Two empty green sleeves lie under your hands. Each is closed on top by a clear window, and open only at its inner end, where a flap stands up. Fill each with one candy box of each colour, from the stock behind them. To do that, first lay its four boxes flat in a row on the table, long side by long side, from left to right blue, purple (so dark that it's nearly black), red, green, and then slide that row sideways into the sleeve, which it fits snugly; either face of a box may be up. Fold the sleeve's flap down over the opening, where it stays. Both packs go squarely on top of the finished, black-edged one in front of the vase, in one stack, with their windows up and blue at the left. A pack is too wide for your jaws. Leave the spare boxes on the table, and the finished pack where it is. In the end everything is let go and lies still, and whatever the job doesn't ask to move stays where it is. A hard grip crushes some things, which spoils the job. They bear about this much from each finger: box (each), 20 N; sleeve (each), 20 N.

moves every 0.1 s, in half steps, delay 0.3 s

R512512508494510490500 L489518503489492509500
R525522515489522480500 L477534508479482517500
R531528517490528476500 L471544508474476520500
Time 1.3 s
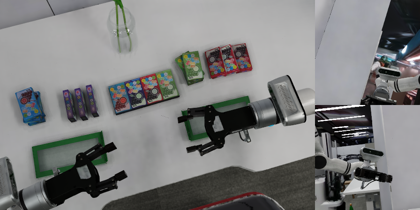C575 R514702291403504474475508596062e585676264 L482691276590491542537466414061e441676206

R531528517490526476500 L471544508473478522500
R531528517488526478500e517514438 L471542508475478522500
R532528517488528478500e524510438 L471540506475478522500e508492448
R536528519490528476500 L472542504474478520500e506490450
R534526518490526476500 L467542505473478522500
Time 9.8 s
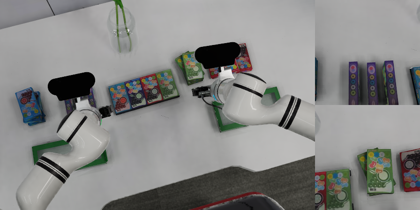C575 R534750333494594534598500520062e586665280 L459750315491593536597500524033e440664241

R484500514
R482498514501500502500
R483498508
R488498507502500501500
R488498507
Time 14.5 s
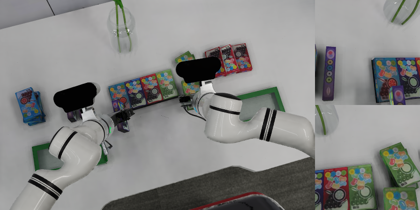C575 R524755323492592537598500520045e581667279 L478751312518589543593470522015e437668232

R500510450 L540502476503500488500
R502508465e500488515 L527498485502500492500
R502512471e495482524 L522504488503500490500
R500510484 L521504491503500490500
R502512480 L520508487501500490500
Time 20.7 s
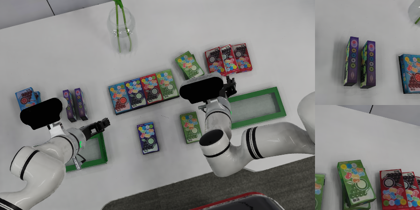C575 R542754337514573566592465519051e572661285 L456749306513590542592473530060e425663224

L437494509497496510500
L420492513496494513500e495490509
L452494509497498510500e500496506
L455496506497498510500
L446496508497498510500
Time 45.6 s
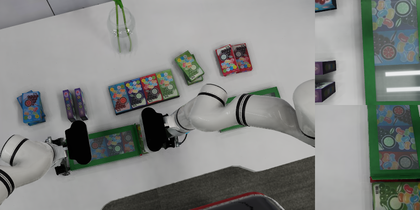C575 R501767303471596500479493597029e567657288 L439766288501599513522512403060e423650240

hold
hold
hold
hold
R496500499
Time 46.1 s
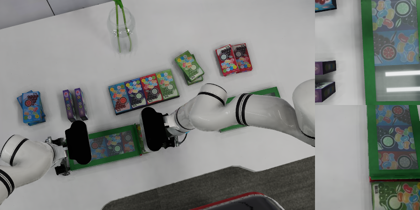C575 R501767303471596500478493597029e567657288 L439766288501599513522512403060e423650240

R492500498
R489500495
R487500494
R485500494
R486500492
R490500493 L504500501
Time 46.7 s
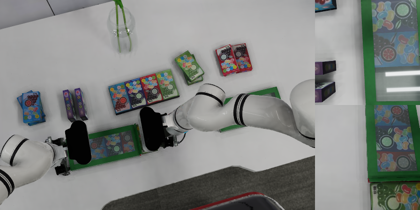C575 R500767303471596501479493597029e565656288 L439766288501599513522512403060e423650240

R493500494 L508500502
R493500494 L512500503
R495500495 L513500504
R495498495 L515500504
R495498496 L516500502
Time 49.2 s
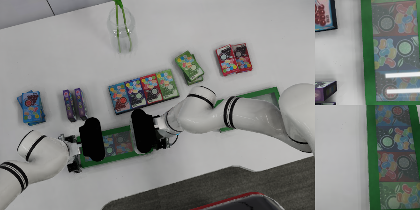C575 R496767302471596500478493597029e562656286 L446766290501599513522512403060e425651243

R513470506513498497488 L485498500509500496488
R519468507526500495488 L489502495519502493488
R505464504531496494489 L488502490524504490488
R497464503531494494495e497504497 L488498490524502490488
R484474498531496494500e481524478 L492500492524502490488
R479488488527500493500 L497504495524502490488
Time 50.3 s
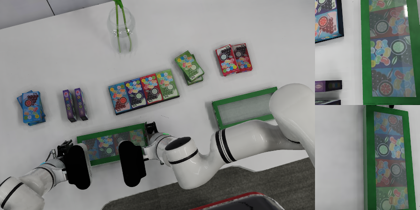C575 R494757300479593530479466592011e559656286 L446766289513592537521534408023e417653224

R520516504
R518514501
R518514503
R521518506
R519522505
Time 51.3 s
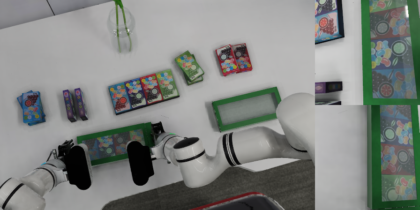C575 R499764301479593530479465591009e563661283 L446767289514592538521534408011e417654224

R496506499499498504500 L504500499
R494504500498498506500 L504500499
R494504500498498506500 L506500500
R494504500e508510492 L508500500
R494502500e501510490 L510500501
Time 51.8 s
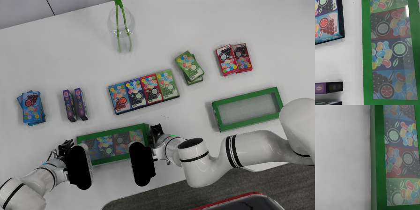C575 R497766300474592528479466592009e564663281 L446767289513592538521535409011e417654223

R493502496 L512500501
R493500496 L514498502
R493500496 L512498501
R492498498 L512498503
R492498498 L510498503
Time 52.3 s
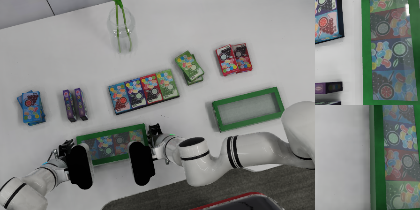C575 R496767301473592528479466592009e565664280 L446767289512592538521535408011e417655223

R493498496 L510498503
R493498496 L510498503
R493498496 L510498503
R493498496 L510498503
R495498496 L510498503
R495492496 L510494503
R495488496 L508488502
R492472498 L507470504
R490456497 L503456505
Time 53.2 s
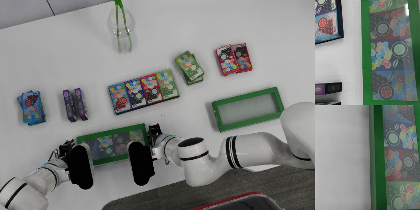C575 R496767301474592528479466592009e565664280 L446767289512592537521534408011e417655223

R499452518501496504500 L512454522500498500500
R508454538501494504500 L523456538
R522470560 L538468558502498499500
R525486565499496502500 L540486563
R527494568 L544494564502498499500
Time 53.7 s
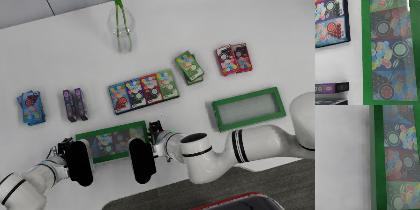C575 R497759302473592528478466591009e568661284 L447759291512592536522533408011e416652224

R526494570499498502500 L544492564502498499500e539518546
R526494570 L544494564501498498500
R526494570501500502500 L546496565
R527494568501498502500e517492507 L545496562501498498500
R522496560e513494504 L542494558501496498500
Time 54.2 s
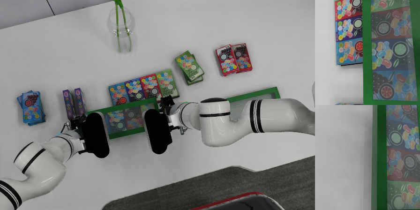C575 R505757318472592527474466590009e574655290 L455757305510592537524534409011e423654235

R522500548 L538494548
R516498538 L532496540
R504496524 L522496525
R503498519499500502500 L519498522503498497500
R501502519 L517502521
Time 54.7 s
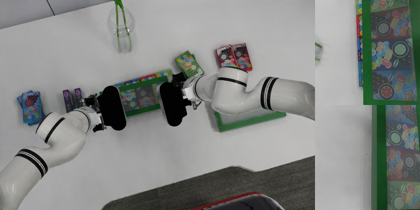C575 R512757333472592527472466590009e577652292 L463757319509592537526533409011e433655247

R501504517 L517502519
R499504512499500502500 L516502517
R496502507 L513500514
R498502508 L513500514
R496502507499498504500 L511500513501498498500
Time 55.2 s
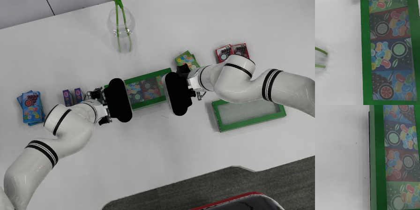C575 R515758338472592527471465589009e576652292 L466758323510592538527534410011e438655250

R496502507 L513500514
R498502506 L513498512
L512498510
R495500496 L509496507
R493500496 L507496504
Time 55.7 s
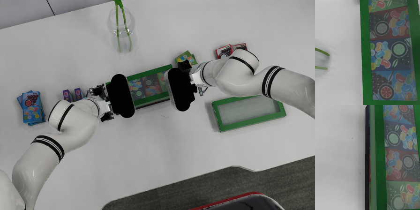C575 R515758341471592526470465589009e576653292 L467759325509592537528534410011e441656252

R493500496 L507496504
R493500496 L507496504
R491500495 L505496505
R491500493 L505496505
R491498495 L505496504
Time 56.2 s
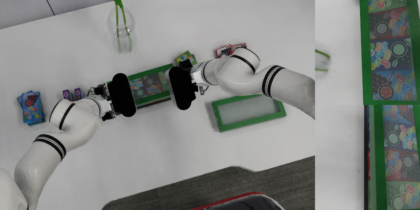C575 R516759342471592526471465589009e576653292 L467759325509592537528534410011e442656252

R493498496 L507496504
R493498496 L507496504
R493506496 L507504504
R493514494 L507512504
R493516494 L508512502
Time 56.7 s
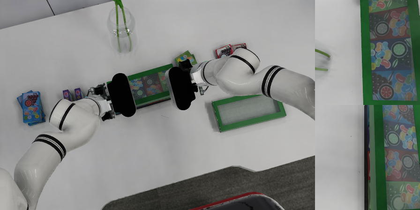C575 R516759341471592526471465589009e575653292 L467759326509592537528534410011e442656252

R493514494 L509508505
R495508495 L505504504
R497504495 L503500503
R506500500 L494498500
R516500502 L484498498
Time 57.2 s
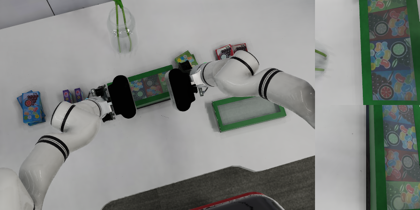C575 R516762341470592526471465589009e574655290 L467762325509592537528534410011e444657252

R516498502 L484496500
R515498504 L482494499
R515488504 L484484498
R516478502 L482476497
R519466505 L478466498
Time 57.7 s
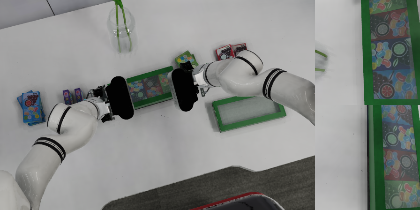C575 R516761341469591526471465589009e576655291 L467761325511592538528534410011e442657251

R523458507 L474460497
R523470508498514499540 L472470496500484500521
R519484507495528503540 L474484495499468496521
R518494503492532506539 L477494492498464493514
R521496500492532506520 L475494493498464493500
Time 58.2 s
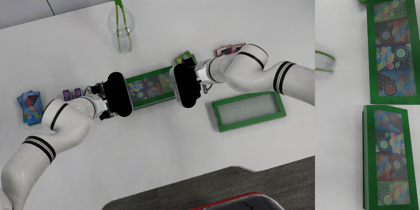C575 R517753342468591526476466591021e581650293 L466753325511591539533534412018e437654250

R527498501492534506509 L472496490498464493500
R525498501492532506500 L474498489498464493500
R529502502492534506500e522516488 L473500486498464493500
R529502502492534506500e523518486 L473500486498464493500
R530506496492534506500 L473500484498464493500
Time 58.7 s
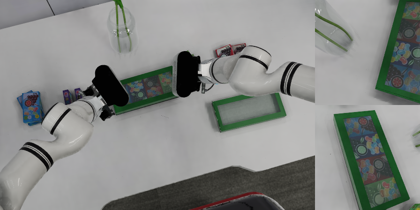C575 R519751341469591529507472596060e585650293 L464751323507591541563528428031e434655247

R528506496492534506500 L474500482498466493500
R530506496492532506500 L474502482498466493500e499524473
R532504499492532506500 L472502482498464493500e501524473
R530506498492534506500 L475504478498462491500
R529506500492534506500 L474504480498464491500
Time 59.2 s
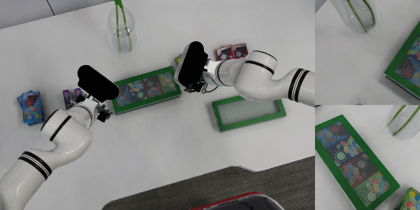C575 R523751341471590532538481590060e590654290 L460750320502591541585520451031e433658243

R526508497492534506500 L474504482498464493500
R524510496492534506500 L476502483498464493500
R521512493490532506500 L480502484498464491500
R518512495490532506500 L479504486498466491500
R515510498495520503500e499520483 L484504489497478497500
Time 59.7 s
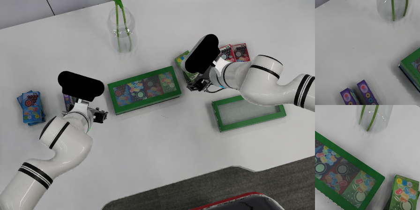C575 R528751341474590534565491575060e592657288 L456750317497591541598511482031e434663238

R515512498495518503500e499522483 L486502490497480497500
R514516494493526504500 L484500491498474493500
R514514496493522502500 L482502491499478496500
R512508495496510499500 L484504489499474496500
R513506497 L485502487498468493500
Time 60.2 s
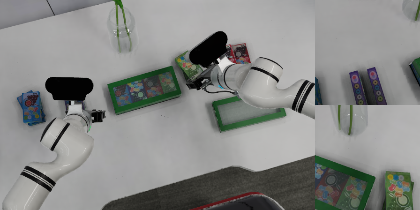C575 R529752341476591535581499559060e592660285 L454750315495592539600503506031e436665236

R511504499 L486502490497480497500
R509504498 L489502495498494501500
R509504498 L490502497
R508504500 L488502497
R506502500 L488502497
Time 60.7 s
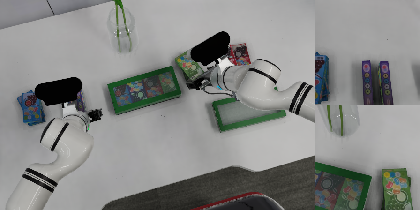C575 R530753341477591535583500556060e591661284 L453750313493593537597499523031e437667235

L488502497
L490500497
L494500498
L496500499
hold
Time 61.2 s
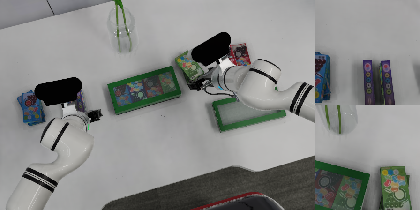C575 R531754341478591534583500555060e591661284 L452750313492593537597499523031e437666236

hold
R488504520 L492504523
R475508539 L487506546
R463506542 L495506553
R464508531 L506508545
R476514520 L504514530
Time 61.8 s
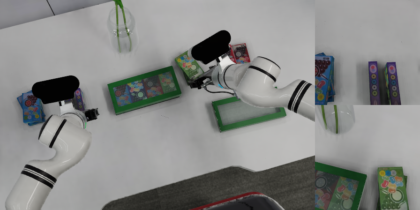C575 R531755343479592534583499555060e589661285 L449751315490593536597501524031e438666237

R479518515 L506516523
R486520506 L509520513
R487520501 L509520507
R492518498499498502494 L510518503501500498494
R492516500499498502494 L508518502501500498494
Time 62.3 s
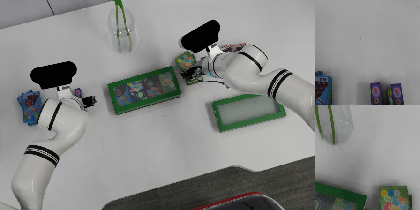C575 R526759350478591534583499555060e578660287 L448755324491593536597501524031e442663245

R494512500499500502490 L506512502501500498489
R492508498499500502493 L504508501501500498492
R492504500501500502488 L504504501501500498488
R494500500502500501488 L504502501501500498490
R496500499500500500492 L506500502500502500493
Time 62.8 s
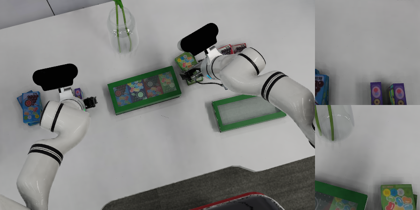C575 R525763350477591534583500556050e574660286 L448759324491593536597500524020e444663246

R497500497500500500494 L504500501500500500495
R499500498500500500494 L504500499500500500495
R498500499500498500494 L504502499500500500495
R500502500500500500504 L504502499500502500504
L502500501
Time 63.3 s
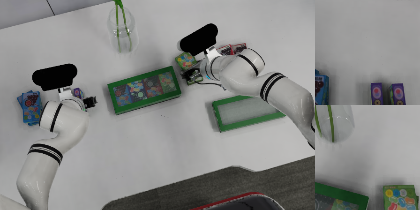C575 R524762350477591535583500556045e574661286 L448759324491593537597500525015e444663246

R500484500 L502484501
R500468500 L502468501
R502456484501506498500 L505452495503500490500
R506452464501514498500 L512442487505498481500e444492470
R501468444502512499500 L527456477504498480500e456498465
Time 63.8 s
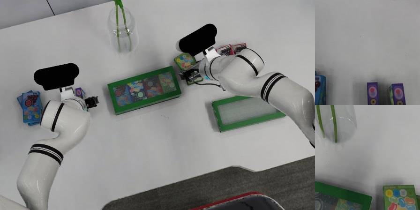C575 R524761349477591534583501555045e575661286 L449757324492593537597499523015e443663245

R505484437502512499500 L542474470502498484500
R503492430501510498500 L555480468502498484500
R497496429500510500500 L557486468502500484500
R494500426498510499500 L557496468504500485500
R495502424498510499500 L561500467504500485500
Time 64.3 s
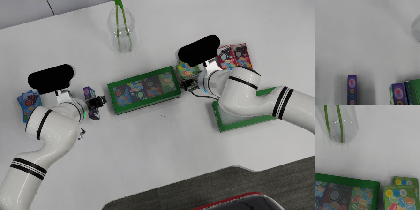C575 R524753338481591537589500545045e585663283 L458746320506591540596484524015e436664238

R492508425500512500500 L564502466502500484500
R495516424500512500500 L565502468502500484500
R492518425500510500500e492518477 L565504468504500485500
R494524446500510500500e488508490 L562510472504500485500
R496526472500508500500 L555516474504500485500
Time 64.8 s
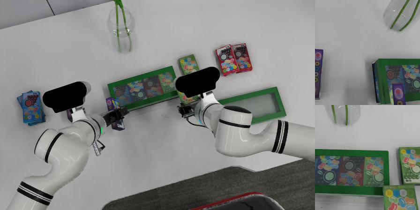C575 R523753320486591539594500534045e586669276 L474745312518588543592470523015e436669229

R496526484500508500500 L546514478504500487500
R494524484499508502500 L538512482503500490500
R497514489e491488518 L523506492
R498504493e495478534 L516510496502500494500
R500496508 L509516496502500492500e489496495
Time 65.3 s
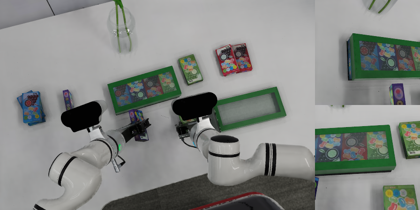C575 R523760310490591540597500526045e583672272 L488747306529584546588458522015e440674221

R500496508 L508520494500500492500e487494496
L502514499502500494500
Re491478531 L504508501504500495500
Re487472538 L503510497
R498496508 L501512496501498496500
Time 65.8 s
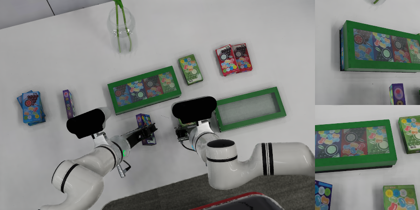C575 R522761308490591540597500524045e581670275 L492751304534581547585452521015e440674219

L505510497499500496500
R501502496 L507508498499500496500e490494506
Re487480523 L504504501e490494506
Re489480524 L496502501
R500498506
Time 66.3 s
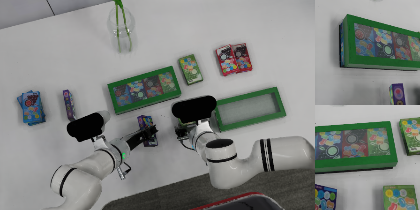C575 R522761309489591540597500525045e581668279 L493753303537580548583449521015e440675218

hold
hold
hold
hold
hold
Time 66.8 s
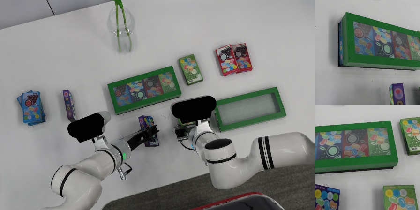C575 R522761309489591540597501525045e580666281 L493754303538579548583448521015e439674218

hold
hold
R500510500 L499510502
R501522498 L499520502
R499524496 L502524501
R500522494 L506518500
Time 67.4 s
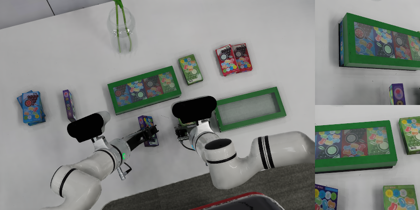C575 R522761309490591540597500524045e579665281 L493754304537579548583448521015e439674219

R499516496e487498503 L506512500
R499512496e488496505 L504508501
R496502501500498500514 L504504501501500498516
R498500501501500498506 L504502501501500498516
L502502501500500500512
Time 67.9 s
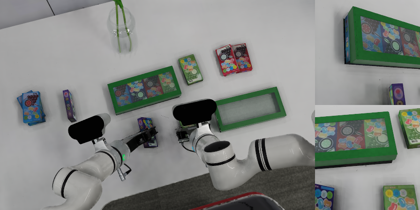C575 R523766308490591540597500524045e578666280 L492759304537580548583449521015e440674219

hold
hold
hold
hold
L500500500500500500531
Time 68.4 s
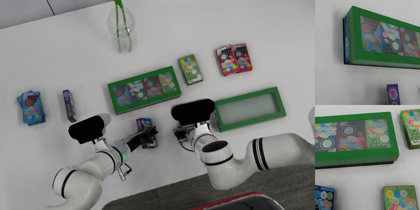C575 R523766309490591540597500525051e577666281 L493759304538579548583448521030e440674219

R500498500 L500500500500500500531
R500488500 L500500500500500500521
R500476500 L500500500500500500505e490492507
R501466502 L496498499e486492506
R503462505 L490494499
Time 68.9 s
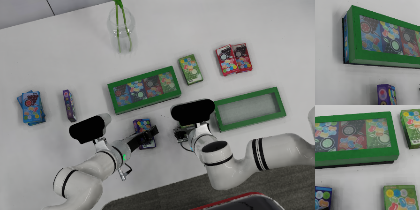C575 R522766308490591540597500524051e577666281 L493759304538579548583448521058e440674220

R518466524504500493500 L490490497
R536470543508498488500 L487488496
R544480556508500486500 L485482496
R547490561506500487500 L490476497
R547496561505500489500 L493476496
